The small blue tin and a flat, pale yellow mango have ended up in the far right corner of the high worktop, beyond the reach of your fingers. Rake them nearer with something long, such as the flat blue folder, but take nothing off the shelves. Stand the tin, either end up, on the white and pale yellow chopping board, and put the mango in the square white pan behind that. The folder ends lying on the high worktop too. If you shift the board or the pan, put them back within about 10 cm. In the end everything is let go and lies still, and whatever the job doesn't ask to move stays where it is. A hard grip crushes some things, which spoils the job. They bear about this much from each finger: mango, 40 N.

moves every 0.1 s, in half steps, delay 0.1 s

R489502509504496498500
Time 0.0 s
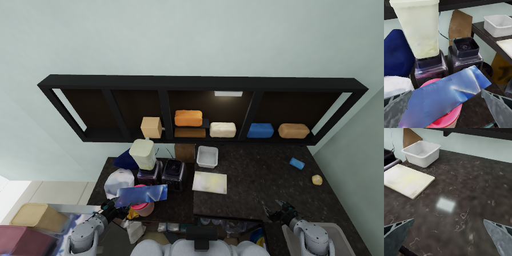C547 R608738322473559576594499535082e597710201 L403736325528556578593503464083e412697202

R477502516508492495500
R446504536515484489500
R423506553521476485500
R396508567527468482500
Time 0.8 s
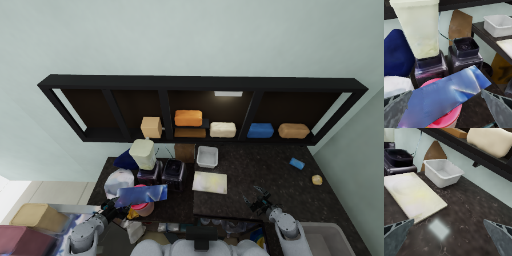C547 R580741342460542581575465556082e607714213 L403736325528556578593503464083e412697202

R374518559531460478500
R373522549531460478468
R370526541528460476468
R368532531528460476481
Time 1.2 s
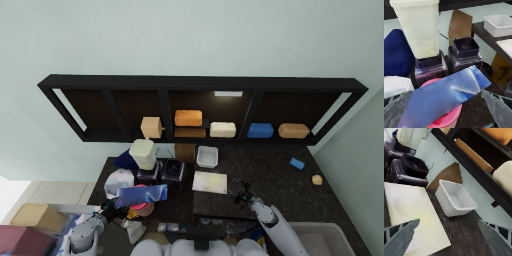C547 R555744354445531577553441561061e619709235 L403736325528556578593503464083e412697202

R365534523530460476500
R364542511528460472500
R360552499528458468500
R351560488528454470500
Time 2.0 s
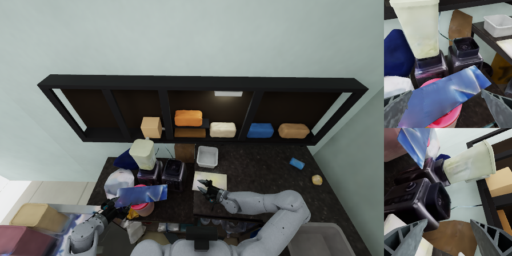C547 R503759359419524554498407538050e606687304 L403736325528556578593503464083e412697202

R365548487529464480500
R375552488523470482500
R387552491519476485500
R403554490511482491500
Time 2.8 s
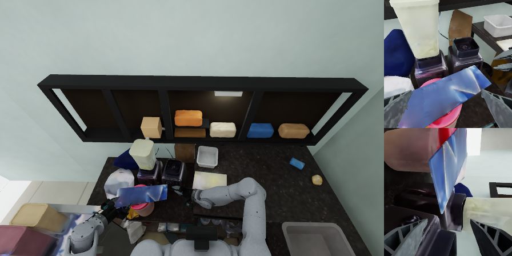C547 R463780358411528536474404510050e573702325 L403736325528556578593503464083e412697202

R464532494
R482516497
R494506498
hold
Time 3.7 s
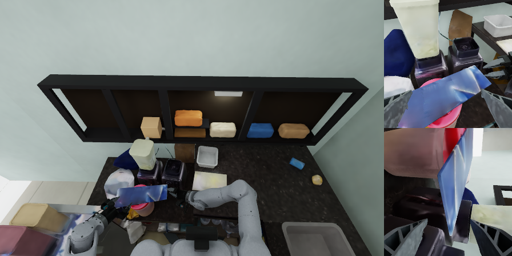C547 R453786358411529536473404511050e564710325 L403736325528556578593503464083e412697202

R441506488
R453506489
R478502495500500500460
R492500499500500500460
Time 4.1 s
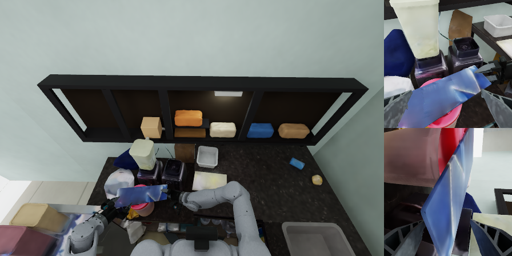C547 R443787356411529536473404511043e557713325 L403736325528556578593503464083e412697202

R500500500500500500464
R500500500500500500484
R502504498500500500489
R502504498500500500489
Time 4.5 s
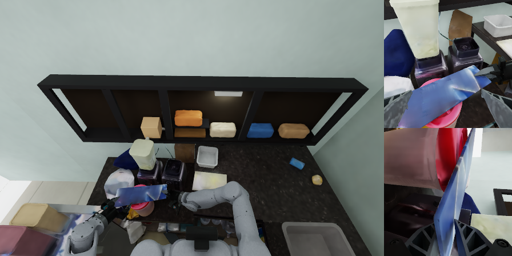C547 R443786356411528536474404510012e556713325 L403736325528556578593503464083e412697202

R502504498500500500489
R502488500502500506490
R502470500505500512490
R502438500507500522490
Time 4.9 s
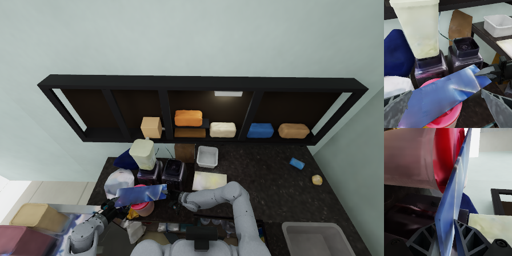C547 R443784356410525536477403509010e557714325 L403736325528556578593503464083e412697202

R502412500512500531492
R502424502510500527495
R500444504507502520500
R500468502505502510500
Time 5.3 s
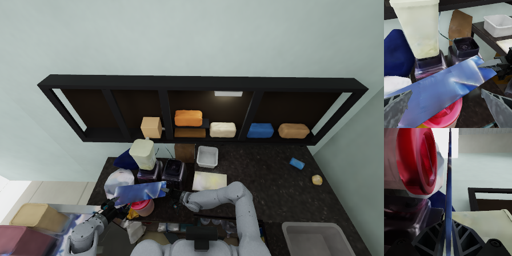C547 R443771356407507537493400503004e561714325 L403736325528556578593503464083e412697202

R500484500
R498492502
R498492502
R498492502
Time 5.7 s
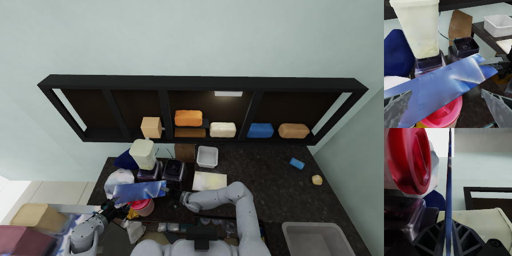C547 R443769356408505538495400502004e561714325 L403736325528556578593503464083e412697202

R498492500
R498496500
hold
hold
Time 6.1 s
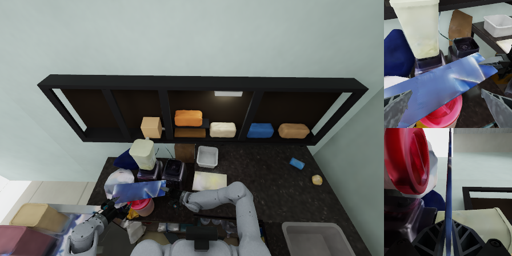C547 R443768356408504538496400501004e562714325 L403736325528556578593503464083e412697202

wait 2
R514498499
R530496498498502500497
R566492500494510500497
R594488500492514501497
R624486500490516501497
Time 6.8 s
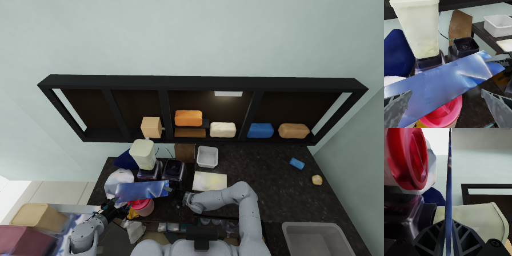C547 R451766355409504541497400504004e569712324 L403736325528556578593503464083e412697202

R642482501490520501497
R650482500490522499497
R648480498488520501497
R648480500488522503497
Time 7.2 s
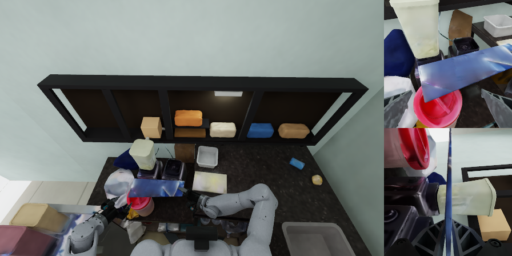C547 R477763354414507551499401511004e591706316 L403736325528556578593503464083e412697202

R648480500488524503497
R648482498486524505497
R648482498486526507497
R650484498484528507497
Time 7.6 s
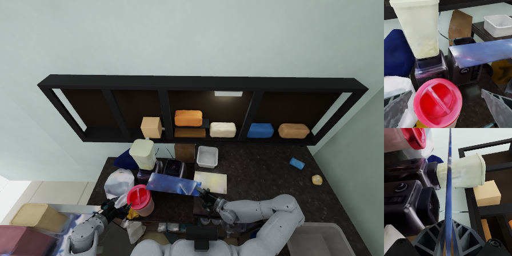C547 R506759352423509563504402520004e611699298 L403736325528556578593503464083e412697202

R650482498485530509497
R652480500485532511497
R652482500485532513497
R652480500485536517497
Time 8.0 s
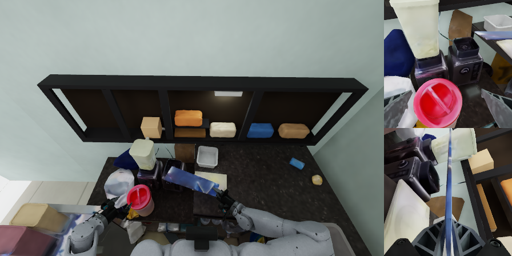C547 R534756351434513574515406530004e624697269 L403736325528556578593503464083e412697202

R654480500485538517497
R654480498485536519497
R654480498485536519497
R654488494483536517497
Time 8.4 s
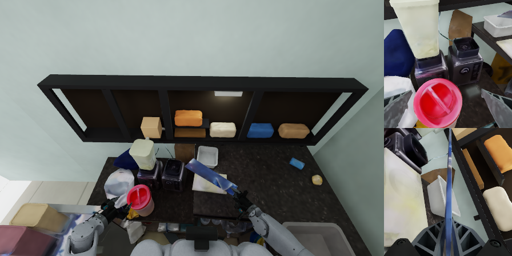C547 R563753351450515585534413535004e622701236 L403736325528556578593503464083e412697202

R650488492483536517497
R648488490483536517497
R646486488485534517497
R645488484485534519497
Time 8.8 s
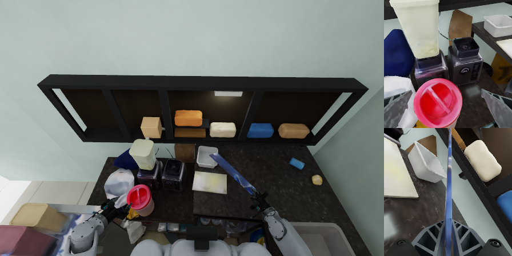C547 R593750349470522593553423535004e616701220 L403736325528556578593503464083e412697202

R643490484487534521497
R643492482487536521497
R643494480489536523497
R641492477492538525497
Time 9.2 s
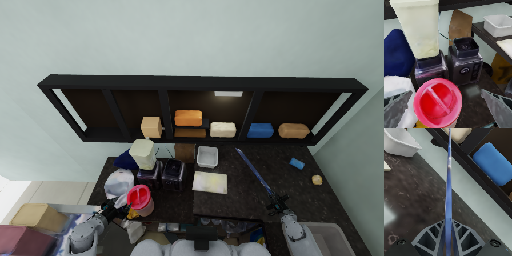C547 R622749346490528595573437526004e612701215 L403736325528556578593503464083e412697202

R641494475492538525497
R639494475496538524497
R641494475496540526497
R637498475498540528497
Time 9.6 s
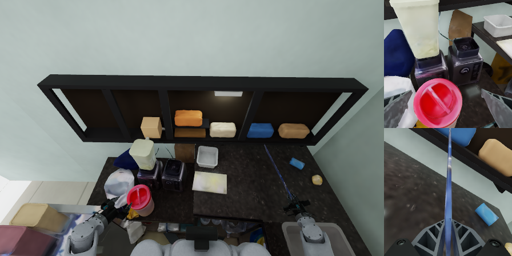C547 R651748341511533594588453506004e612702215 L403736325528556578593503464083e412697202

R635498477500540528497
R633506477500542530497
R629508477502542530497
R627516480506544528497
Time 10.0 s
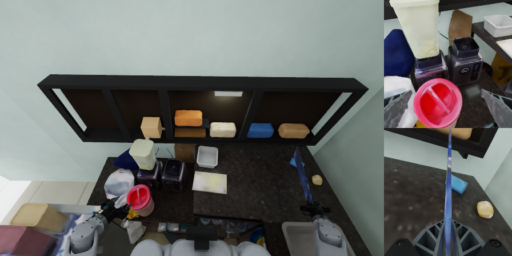C547 R680749335531539586594473478004e614705219 L403736325528556578593503464083e412697202

R627526480508546530497
R611526483508542528497
R601520487506538524497
R568512493505526516497
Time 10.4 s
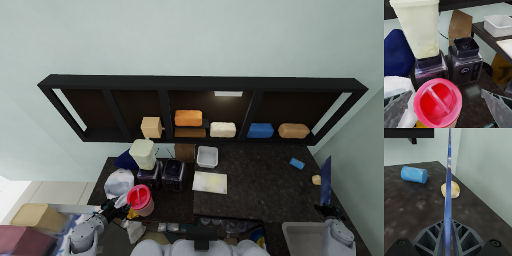C547 R705755329549544575585494448004e618708227 L403736325528556578593503464083e412697202

R542504501505516510497
R516504503502506506497
R504500504
R498500504
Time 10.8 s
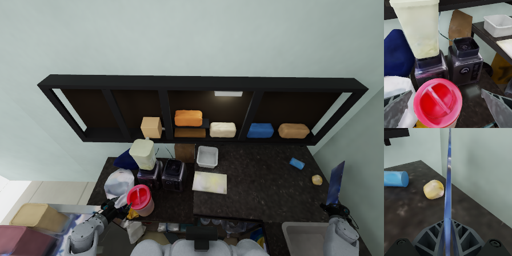C547 R713756328554546570579500439004e620708233 L403736325528556578593503464083e412697202

R498500504
R496500504
R496500504
R496502502
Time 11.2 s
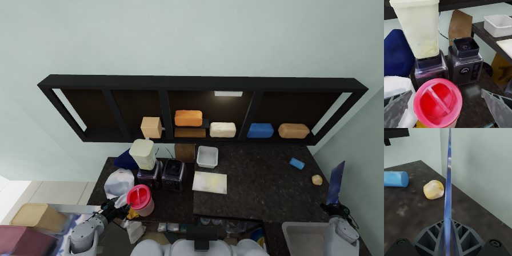C547 R713756328554546570579500439004e620708233 L403736325528556578593503464083e412697202

R498502502
hold
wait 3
R504508506
R509516513
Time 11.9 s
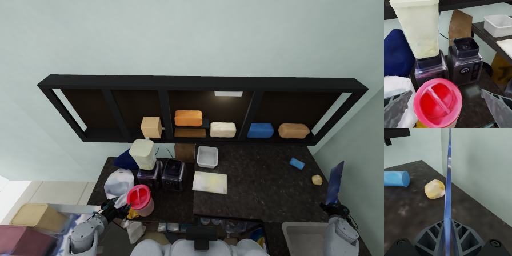C547 R713757329554546571579500439004e621708234 L403736325528556578593503464083e412697202

R518532529500502498497
R527546542
R521554549498502500497
R522524537500502496497
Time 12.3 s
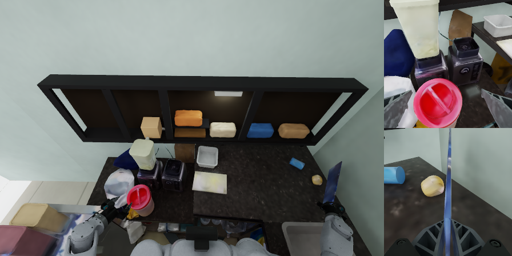C547 R716766334555546570578502438004e623708244 L403736325528556578593503464083e412697202

R524512526500502496497
R522514531
R513514539504500498497e487556545
R505512546508498499497
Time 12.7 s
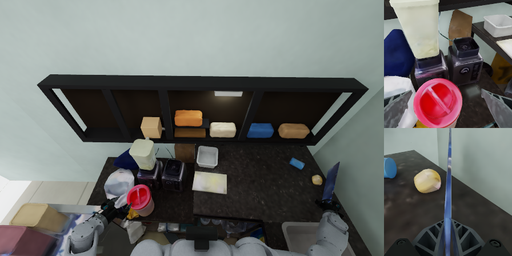C547 R720771338556547568578497437004e624710255 L403736325528556578593503464083e412697202

R486512531506492504497
R473502518504488504497
R468500504500484500497
R462502503500480498497
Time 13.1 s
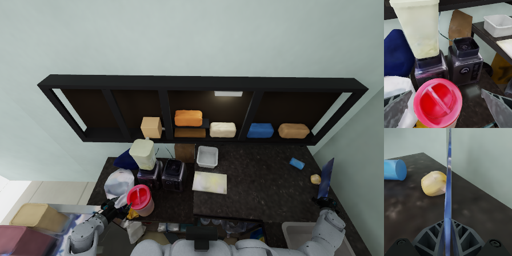C547 R717773344551545573582501443004e623715258 L403736325528556578593503464083e412697202

R464504498498478498497
R464504496498478500497
R468500494498480500497
R468500494498478498497
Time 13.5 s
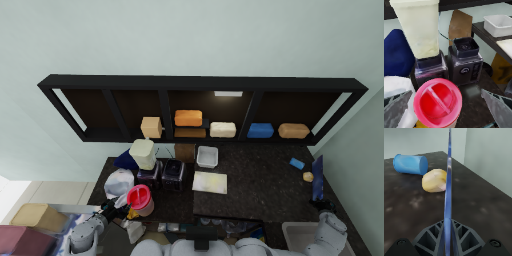C547 R709773344539545580590501456004e623713255 L403736325528556578593503464083e412697202

R466502494498478498497
R468502494500480500497
R466502500500480500497
R466502504500482498497
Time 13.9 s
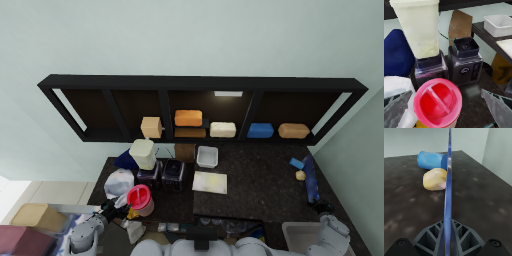C547 R702773344526545586596501471004e624711254 L403736325528556578593503464083e412697202

R462502509500482500497
R461504511498480500497
R461500513498480500497
R461498513500482500497
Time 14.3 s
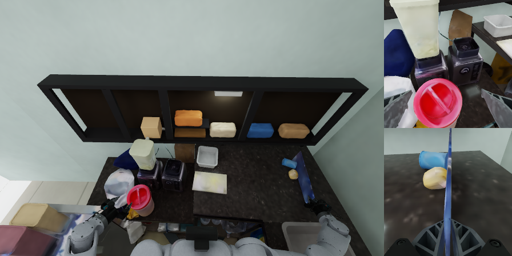C547 R694773345514545588599500484004e624711255 L403736325528556578593503464083e412697202

R461502511500482500497
R458502509500480500497e498510498
R460500509500482500497
R462500509502484500497
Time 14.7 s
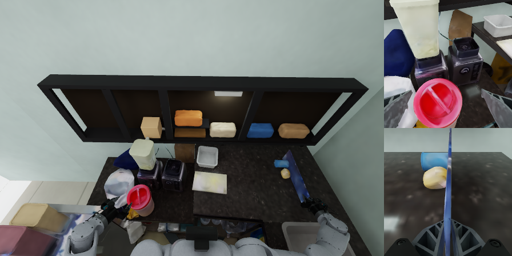C547 R686773347502546589600500498004e624712255 L403736325528556578593503464083e412697202

R458502505500482500497
R456502503500480500497
R458502501500480500497
R460502501500480500497
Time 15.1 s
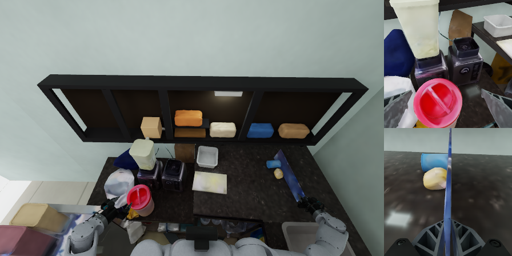C547 R677773348490545589599500511004e624712255 L403736325528556578593503464083e412697202

R462502499500482500497
R460502499500482500497
R458502497500480500497
R460502495500480500497
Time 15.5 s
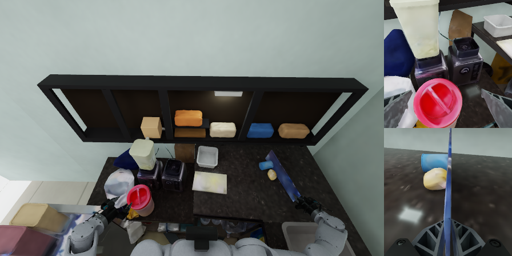C547 R669773348478545586597500525004e623713256 L403736325528556578593503464083e412697202

R462502495500482500497
R461504493500482500497
R459504491498480500497
R461502491498480500497
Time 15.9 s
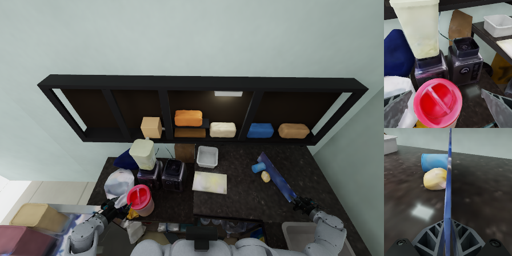C547 R661773347466545583593500538004e623713256 L403736325528556578593503464083e412697202

R467502492500482500497
R475502492500486500497
R478502493502490500497
R477502491500490500497
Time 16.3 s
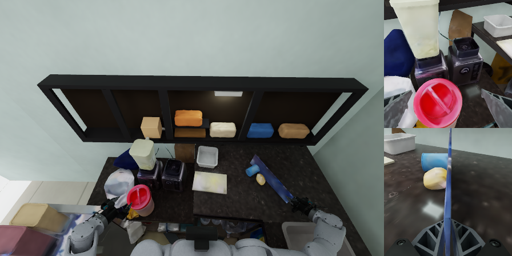C547 R655773345457545578587500548004e623713257 L403736325528556578593503464083e412697202

R475502488498488500497
R477500489500488500497
R479500491500490500497
R479502491500492500497
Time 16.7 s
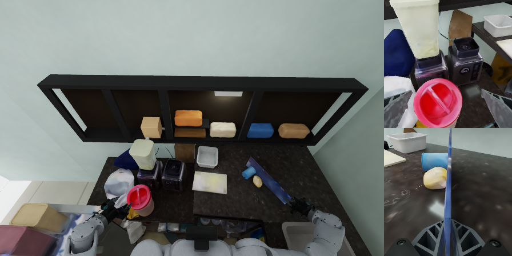C547 R651773343451545574584500555004e623713257 L403736325528556578593503464083e412697202

R487502493
R496502496
hold
hold
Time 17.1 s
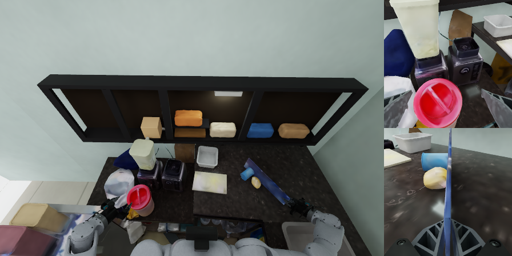C547 R649773342449545573582500557004e624711256 L403736325528556578593503464083e412697202

R504492502502504494497
R508484505503508488497
R492500505497506490497
R490512497493506488497
R511494491495508482497e491524424
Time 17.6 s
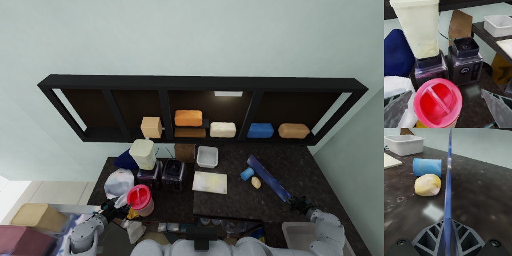C547 R649769345455545577584493553004e625702254 L403736325528556578593503464083e412697202

R540456499506524468497e480536381
R553444511515534451497e474526373
R551442515516536439497e470514386
R533456514514528441497
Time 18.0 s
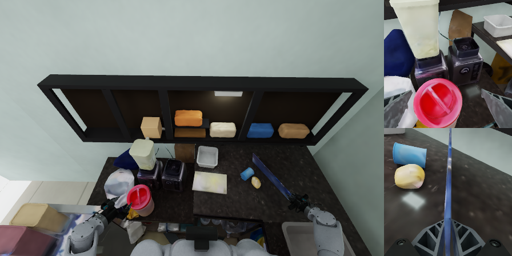C547 R655764348481552583586468540004e623706239 L403736325528556578593503464083e412697202

R521480515508522443497
R521486519504516442497
R522488523502514442497
R524492522500510440497
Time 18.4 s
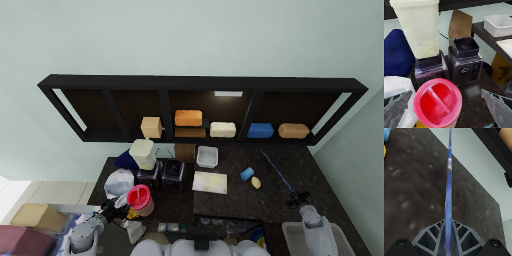C547 R662759352517547587568431524004e620706230 L403736325528556578593503464083e412697202

R522500523496506438497
R524510522494502440497
R522516523492498444497
R523524518491496449497
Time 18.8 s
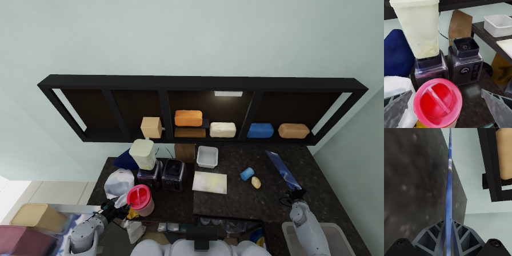C547 R669758357540536584533408523004e622704234 L403736325528556578593503464083e412697202

R523528516491494451497
R517526511492494464497
R511518507495496478497
R506514502491496493537
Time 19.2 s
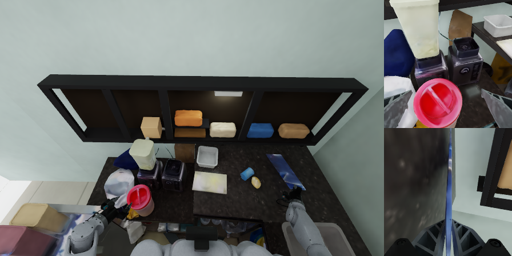C547 R673763359547527584504404528004e624701243 L403736325528556578593503464083e412697202

R502516498488496503537
R501522492479496513526
R503534486471494520506
R507532484469494520500
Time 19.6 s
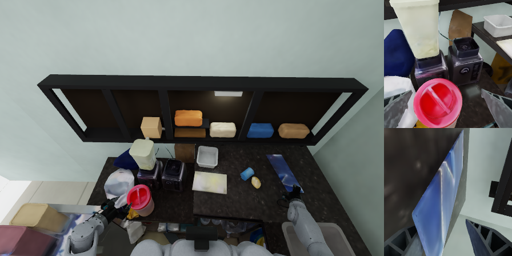C547 R672768359541541582508409541039e624700244 L403736325528556578593503464083e412697202

R509536483469494520500
R505534490469494520500
R503534490467494520500
R503526488473494518500
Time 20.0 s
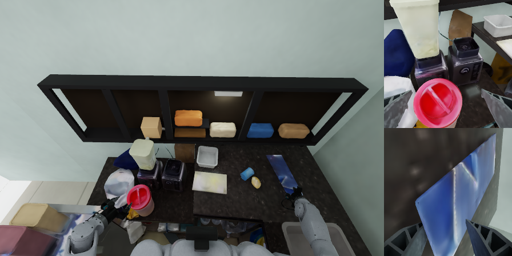C547 R673777355529565570520424562039e625699247 L403736325528556578593503464083e412697202

R505522484477494516500
R504512472487496509500
R504502464
R503500460
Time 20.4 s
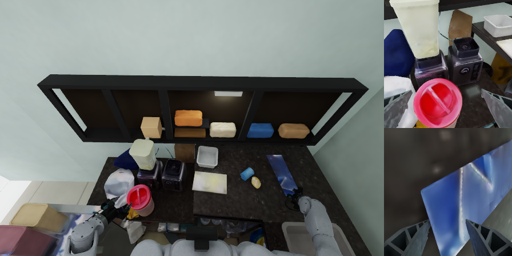C547 R673781351520576562523435573039e625698250 L403736325528556578593503464083e412697202

R502498464
R501498480
R501500490
hold
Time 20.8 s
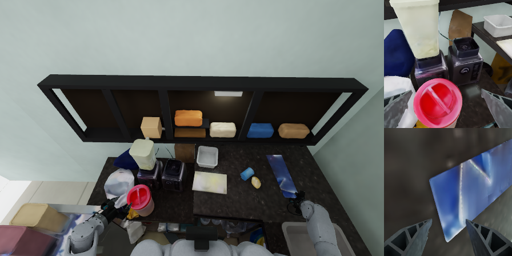C547 R673780345520576562524435572039e625699244 L403736325528556578593503464083e412697202

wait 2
R496486498
R492472499
R472448508498506506540
R455434513497512512540
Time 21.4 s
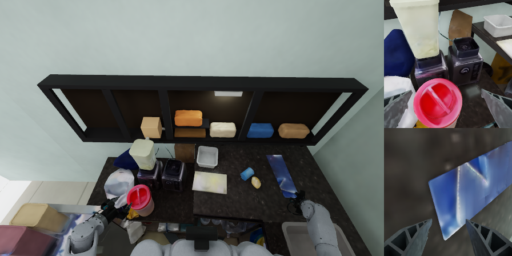C547 R671777345520577560525437573046e624700243 L403736325528556578593503464083e412697202

R418454536496526528529
R395486545491540543509
R377500556489540547500
R376504558489540547500
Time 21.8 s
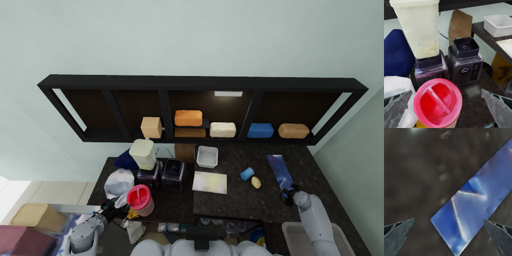C547 R655771350514585552556450567082e625699245 L403736325528556578593503464083e412697202

R377506554487542547500
R379506556487542547500
R391504551489536541500
R407506542488532537500
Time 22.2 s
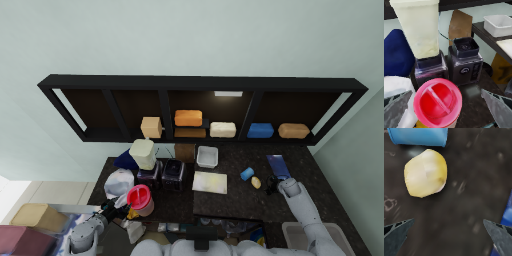C547 R629772361496590542587482546082e626696258 L403736325528556578593503464083e412697202

R436506528492522525500
R463508516493514513500
R484506505494506506500
R496504502
